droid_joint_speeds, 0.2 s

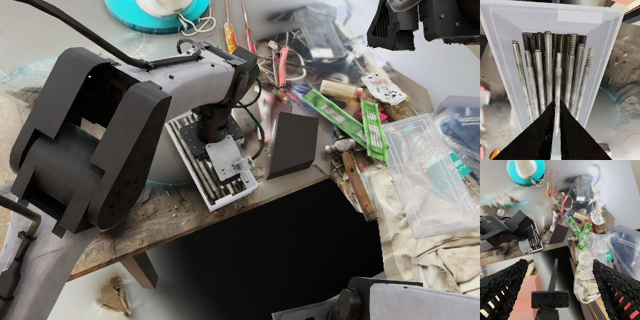R joints -15 77 99 -84 -5 -12, 276 -284 425, 48 -2 -88, -3 -100 1, 94. L joints -42 145 113 -57 0 119, 355 -84 56, 0 1 -100, -32 95 1, 10. Camera 27 -1 663, 44 -21 -87, -21 -97 13

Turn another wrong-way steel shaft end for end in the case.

[0.00, 0.00, 0.00, 0.00, 0.00, 0.00, 0.00, 0.00, -0.02, -0.02, 0.01, 0.00, 0.00, 0.91]
